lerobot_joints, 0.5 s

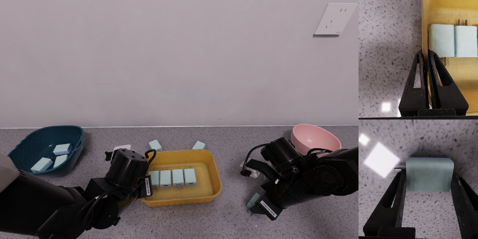R joints 21 111 -50 6 3 -20, 314 -195 27, 20 17 -97, 66 -75 1, 47. L joints -37 111 -41 -27 24 -33, 360 143 64, 68 -7 -73, 7 -98 16, 7. Camera 120 31 489, 77 -1 -64, -1 -100 0
{"right_j1.pos": 21.2, "right_j2.pos": 111.3, "right_j3.pos": -50.5, "right_j4.pos": 6.1, "right_j5.pos": 3.2, "right_j6.pos": -19.8, "right_grip.pos": 50, "left_j1.pos": -36.6, "left_j2.pos": 111.3, "left_j3.pos": -40.9, "left_j4.pos": -26.6, "left_j5.pos": 23.7, "left_j6.pos": -32.7, "left_grip.pos": 7}

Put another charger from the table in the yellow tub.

{"right_j1.pos": 21.1, "right_j2.pos": 107.8, "right_j3.pos": -57.2, "right_j4.pos": 17.5, "right_j5.pos": 4.4, "right_j6.pos": -25.1, "right_grip.pos": 3, "left_j1.pos": -36.6, "left_j2.pos": 111.3, "left_j3.pos": -40.9, "left_j4.pos": -26.6, "left_j5.pos": 23.7, "left_j6.pos": -32.7, "left_grip.pos": 2}
